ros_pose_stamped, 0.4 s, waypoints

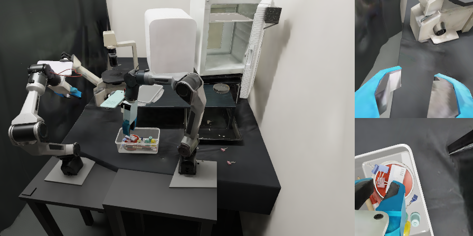R 132 16 94, 11 21 -97, 97 -25 5, 28. L 270 324 202, 72 2 -69, 6 -100 3, 40. Camera -714 -240 786, 81 2 -58, 3 -100 1
right_pose: {position: {x: 0.1319, y: 0.0162, z: 0.0942}, orientation: {x: -0.784, y: -0.608, z: -0.108, w: 0.052}}
right_gripper: {position: 0.0281}
left_pose: {position: {x: 0.2697, y: 0.3240, z: 0.2024}, orientation: {x: 0.919, y: 0.036, z: 0.393, w: 0.002}}
left_gripper: {position: 0.0402}

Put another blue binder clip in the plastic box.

right_pose: {position: {x: 0.1524, y: -0.1425, z: 0.1190}, orientation: {x: -0.784, y: -0.586, z: -0.204, w: -0.006}}
right_gripper: {position: 0.0383}
left_pose: {position: {x: 0.2696, y: 0.3241, z: 0.2024}, orientation: {x: 0.919, y: 0.036, z: 0.393, w: 0.002}}
left_gripper: {position: 0.0410}
